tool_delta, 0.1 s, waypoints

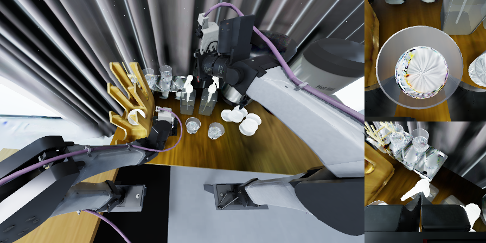R 54 268 400, -47 38 80, 86 0 51, 0. L -79 516 286, 12 39 91, 99 2 -13, 70. Camera 586, 0 86 51, 100 0 0

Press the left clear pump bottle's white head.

R494501504500498500500 L548532504475504509482
